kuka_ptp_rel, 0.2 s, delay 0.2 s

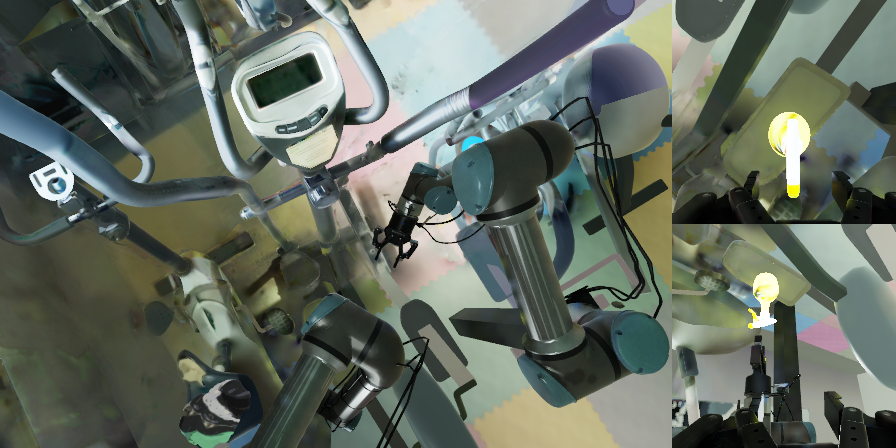R joints 83 -19 101 -122 -51 -152, 396 -132 707, -52 70 -50, -81 -59 1, 57. L joints 28 14 110 -214 -89 -99, 258 191 472, 1 1 -100, -62 79 0, 69. Camera 359 74 2074, 16 -10 -98, -52 -85 0

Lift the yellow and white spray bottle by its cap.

R: GRIP(57.5)
L: PTP_REL {A1 0.03, A2 -0.08, A3 0.10, A4 -0.02, A5 0.02, A6 0.04}
L: GRIP(68.9)
